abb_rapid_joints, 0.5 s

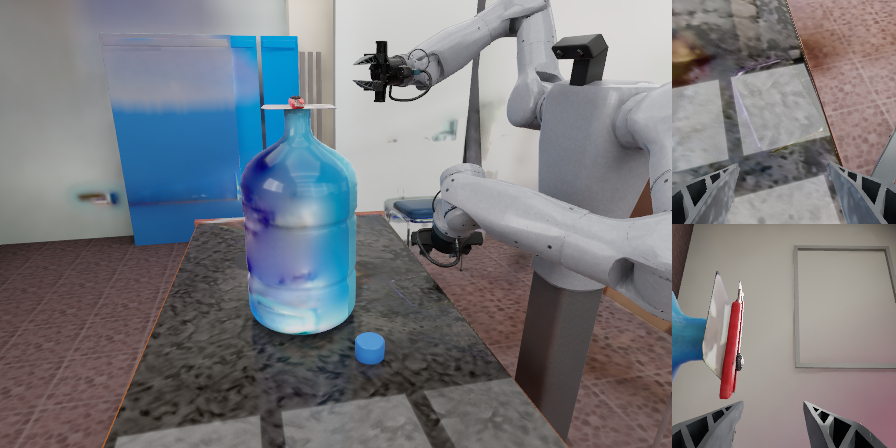R joints -80 56 60 -120 22 -36 -40, 438 -247 558, 79 61 0, 0 0 100, 31. L joints 44 -42 -25 -116 -26 39 -51, 284 -31 174, -10 -67 -74, -99 15 0, 50. Camera 619 801 571, -12 -93 -34, -99 13 0
T_ROB_R: MoveAbsJ [-79.9,55.6,59.5,-120.2,22.4,-35.8,-40.0], vmax, fine, tool0;
T_ROB_R: g_MoveTo 31.4;
T_ROB_L: MoveAbsJ [43.7,-41.9,-24.9,-116.4,-25.7,38.8,-51.3], vmax, fine, tool0;
T_ROB_L: g_MoveTo 50.0;

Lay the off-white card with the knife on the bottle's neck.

Stop;
